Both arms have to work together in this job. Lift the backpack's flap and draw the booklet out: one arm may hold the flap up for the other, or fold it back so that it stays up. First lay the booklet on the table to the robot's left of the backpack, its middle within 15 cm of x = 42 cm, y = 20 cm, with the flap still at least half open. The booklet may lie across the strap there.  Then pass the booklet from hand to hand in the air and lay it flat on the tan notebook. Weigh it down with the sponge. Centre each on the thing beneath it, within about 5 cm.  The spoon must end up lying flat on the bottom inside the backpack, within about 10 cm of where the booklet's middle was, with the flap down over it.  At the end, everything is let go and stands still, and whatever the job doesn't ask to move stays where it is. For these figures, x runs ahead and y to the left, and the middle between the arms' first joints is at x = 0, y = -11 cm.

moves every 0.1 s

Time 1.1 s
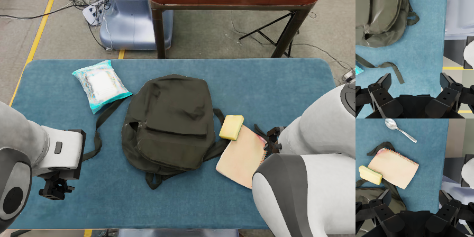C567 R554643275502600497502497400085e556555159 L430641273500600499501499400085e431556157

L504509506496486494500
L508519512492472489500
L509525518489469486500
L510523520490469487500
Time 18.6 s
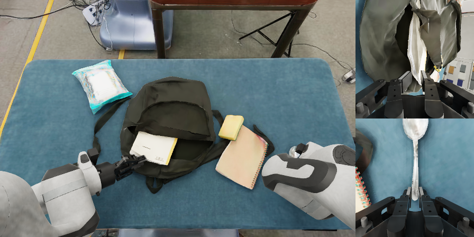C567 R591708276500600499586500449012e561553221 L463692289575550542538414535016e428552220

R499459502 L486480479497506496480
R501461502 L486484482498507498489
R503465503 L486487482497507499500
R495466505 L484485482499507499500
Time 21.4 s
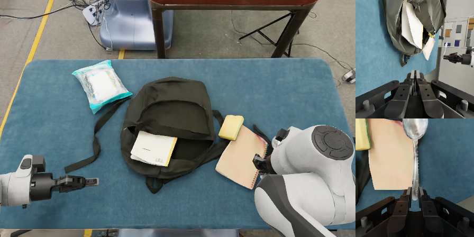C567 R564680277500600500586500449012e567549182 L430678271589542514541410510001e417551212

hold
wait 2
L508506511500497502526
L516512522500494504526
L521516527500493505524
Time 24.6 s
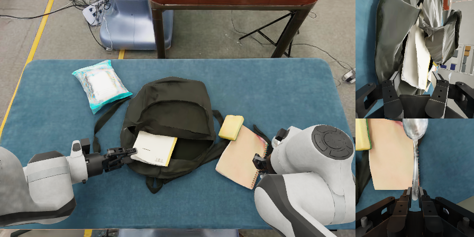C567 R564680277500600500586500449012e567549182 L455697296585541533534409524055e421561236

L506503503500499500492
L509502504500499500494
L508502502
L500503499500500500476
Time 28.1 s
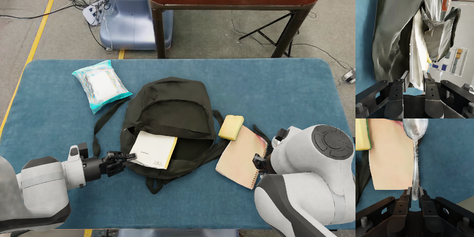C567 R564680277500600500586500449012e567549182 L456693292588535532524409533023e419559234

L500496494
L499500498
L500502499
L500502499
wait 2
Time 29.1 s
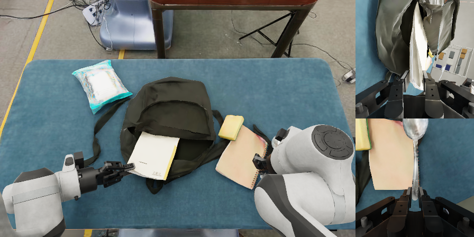C567 R564680277500600500586500449012e567549182 L455689281586540531529411535023e422553221

L494486470499501504490
L492486468500501503490
L493490478
R485500499499499500490 L491491483501502501490
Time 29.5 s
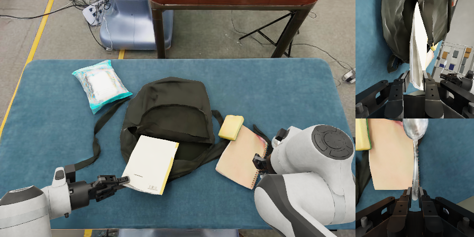C567 R563680277500600500586500449012e567549182 L453684271585543530533412534023e424549206

R470500498499498500490 L489492482502505501490
R460500498499498500490 L483488478503505501490
R477500499 L489491484
R480500499499499501490 L482494494503505499490
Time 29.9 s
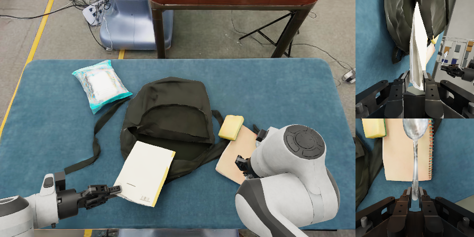C567 R551681276499600498588500452012e566549183 L448681264586544526536411529023e423548200

R473500498498498501490 L473496502505509498490
R461501498498497501490 L460495503506510498490
R476500500 L475497501504506498490
R480500500499499500490 L480498502503505499490
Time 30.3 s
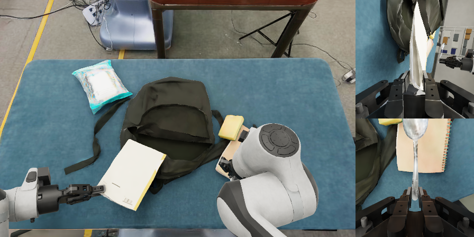C567 R539681275498600496589500455012e565548186 L436679265589540520537409519023e418550207

R475500499 L475500505503506499490
R462501498499498500490 L462501508503507499490
R475501499 L474501506502505498490
R479500500499499501490 L479502506501504499490
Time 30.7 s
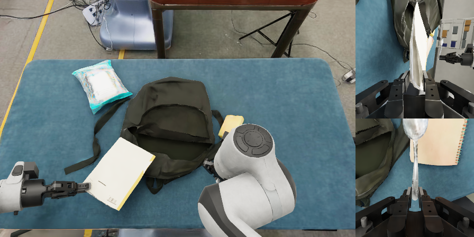C567 R528681274498600495590499457012e563548189 L424680267591539514537408512023e412553216

R474500499499498501490 L476503508502504500490
R463501499498497501490 L464505511502504500490
R475501500 L475503507501503499490
R479500500 L479504506500503499490
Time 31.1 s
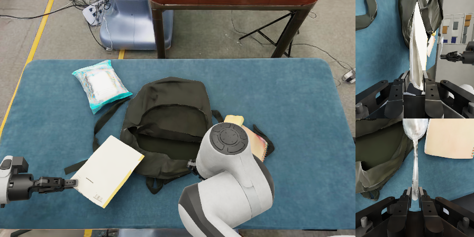C567 R516681273497600492591500459012e559547194 L413682270592539510538408509023e406558224

R474499498499499500490 L475503509500504500490
R462500497498497500490 L465505512501504500490
R475501500 L475504508501503499490
R479501501499499501490 L479504507501503499490
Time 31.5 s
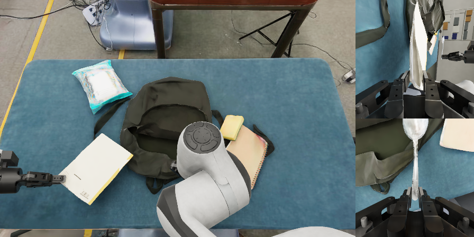C567 R504681272497600490593499462012e555547198 L401684273592539506539408506023e401563230

R475500499 L475504508501504500490
R463500498499498501490 L464505512500504500490
R474501500 L475503508500503499490
R478501500499499500490 L482507506501503499490
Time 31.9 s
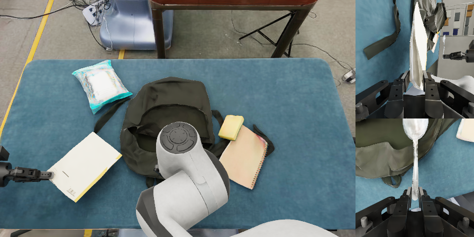C567 R493681271496599489593500464012e550548202 L390686276592539502539408504023e395569236

R474500499499498500490 L483510506
R462500497498497500490 L475514508500503500490
R475501499 L483508505
R479500501499500501490 L492509503
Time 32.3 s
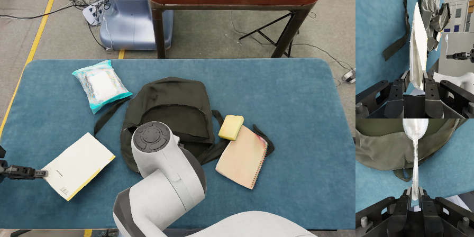C567 R481681270496599487594499467012e544549206 L383691278592539499539408503023e391576241

R475500500499499501490 L498513502
R462500498498497501490 L495520502
R475502499 L496514503
R479501501 L497511503
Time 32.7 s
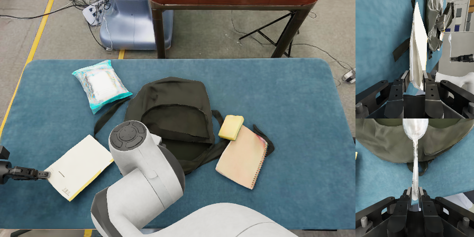C567 R469682269496599485595499470012e538551210 L381697278592539499539408503023e388581243

R476501500499499500490 L498512502
R465502498499498501490 L498517501
R474503499 L499514502
R490508503500499500490 L499504503
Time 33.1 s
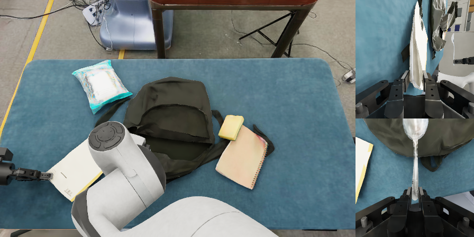C567 R459683268495599484596500472012e533553214 L381702278592539499539408502023e387584245

R496512503 L499500503
R495515503
R495512502
R496507502
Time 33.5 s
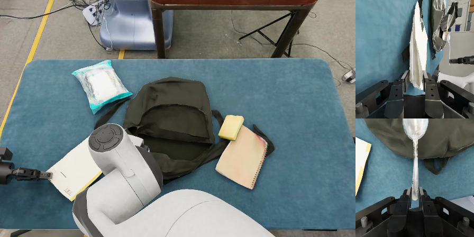C567 R457688269496599484596499472012e530555216 L380702278592539499539408502023e387584245

R497506501
R497507501
R497507501499500500490
R496506502
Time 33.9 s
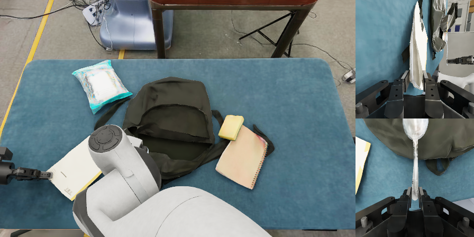C567 R456691269496598483596499473012e528556218 L380702279592539499539408502023e387584245

R497505502
R499502501
hold
hold
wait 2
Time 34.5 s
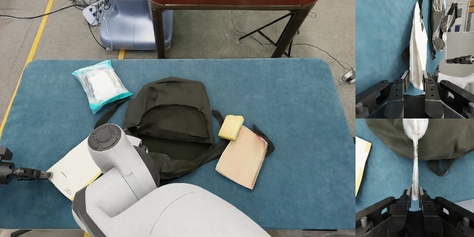C567 R455692270496598483596499473012e527557219 L380702279592539499539408502023e387584245

hold
hold
R505507508497500501490 L502501501501500504514
R509515516494501502490 L504502502502499509500
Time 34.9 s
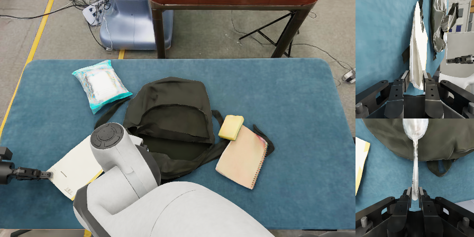C567 R457693271495598480596499472012e527557221 L380702279591542500542409502025e388582244

R510520522492501502490 L505503502502499513530
R507519522493500501490 L506502501501499512524
R504512518496500500490 L491502500500500506519
R505509519 L477503500500500502511
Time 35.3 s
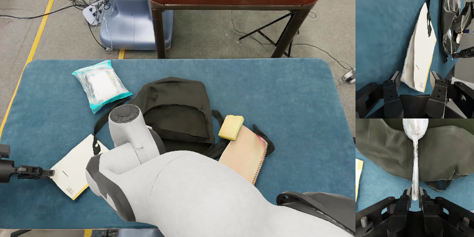C567 R460700280494596473596498471012e524563230 L380703280584555502555416501054e393576242

R507508520502500499490 L468501499
R507509522503500499490 L471497499
R508508526504500498490 L485496500
R509508530505500498490 L496499500
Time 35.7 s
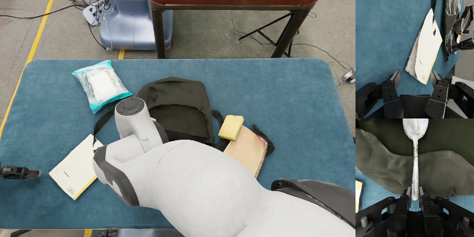C567 R463703290495597478596499471012e523565233 L370702280584554502554416501055e389580243

R510507533505500498490 L502502498
R510508531505500498490 L501502499
R506505519503499498490 L499501499
R505504517503499498490
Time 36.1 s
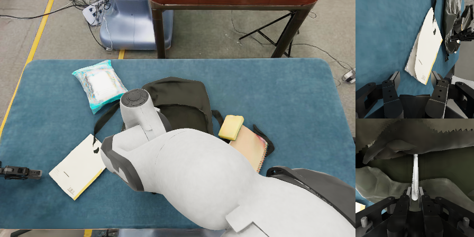C567 R466705300496599483596499471012e522568237 L371703280584554501554416501055e389580243

R505503517503500498490
R506504519503500499490
R505505515503500499490
R503504512503500499490
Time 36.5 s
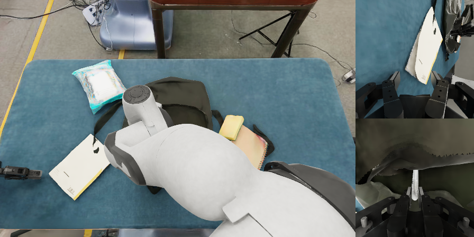C567 R468707307497599488596499471012e521570239 L371703280584554501554416501055e389580243

R503503511503500498490
R503503510
R502503508
R502505506503500498490
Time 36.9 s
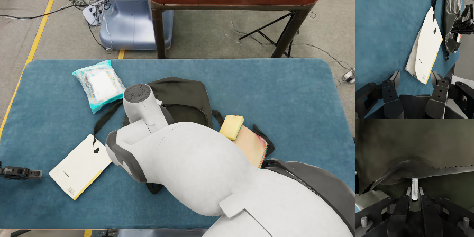C567 R469707310498599490596499471012e521571240 L370703279584554501554416501055e389580243

R502507505506500497490
R501508504507500497490
R501506502505500498490
R502503503
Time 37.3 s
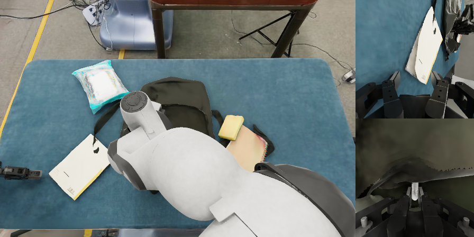C567 R469710311501600498596499471012e519571239 L371703279584554501554416501055e389580243

R502501502
hold
hold
R500500500500500500514
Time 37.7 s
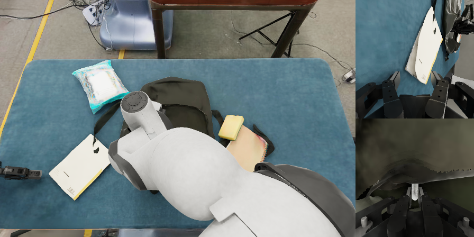C567 R469710311501600498596499471012e519571238 L371703279584554501554416501055e389580243

R500499499500500500514
R499485497500500500513
R498470495500500500505
R497456487
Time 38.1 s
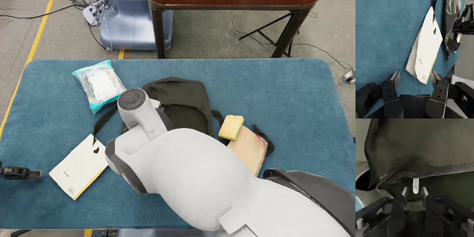C567 R468702310501600498596499471026e521568235 L371703279584554501554416501055e389580243

R496454481
R484463478
R472469479
R464487486500500499489
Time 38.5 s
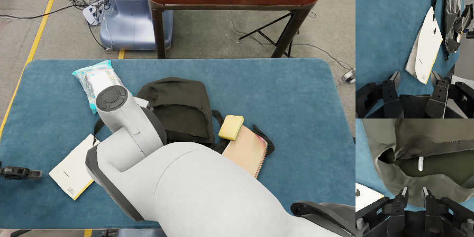C567 R460687301501600498596499471024e524561227 L371703279584554501554416501055e389580243

R465500493500501499489
R468507499501501500492
R467507499501501500493
R465503497500501500493
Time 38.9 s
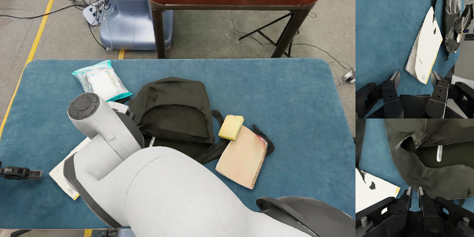C567 R448688300501600499595499470012e519564228 L371703279584554501554416501055e389580243

R467505497500500500495
R480504500
R486503500500500500493
R486501500500501500493
